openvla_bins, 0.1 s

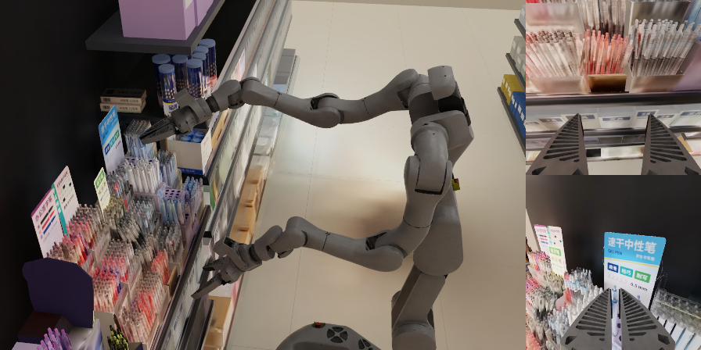R -394 -121 1929, -87 47 -13, -41 -55 73, 14. L -204 351 1897, -75 46 48, 19 -55 81, 119. Base. Camera 1385, 0 -83 -56

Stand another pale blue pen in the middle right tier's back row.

128 128 128 128 128 128 0 128 128 128 128 128 128 252 128 128 128
